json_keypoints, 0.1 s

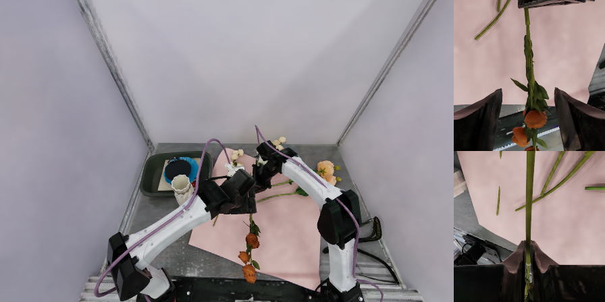R 353 -19 133, 5 44 -89, -4 -89 -45, 5. L 244 16 212, 45 -31 -84, -7 -95 32, 60. Camera -48 55 884, 64 4 -77, 3 -100 -2
{"right": {"points": [346.4, -72.2, 239.9, 353.4, -7.9, 138.1, 352.3, -29.9, 127.1]}, "left": {"points": [190.4, 54.2, 312.6, 241.0, -21.5, 224.7, 246.8, 54.4, 199.3]}}

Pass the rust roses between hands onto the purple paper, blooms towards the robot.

{"right": {"points": [346.2, -76.7, 258.5, 360.2, -10.4, 158.9, 359.3, -27.9, 149.2]}, "left": {"points": [185.3, 55.7, 314.2, 237.1, -21.5, 228.4, 242.9, 54.0, 201.6]}}
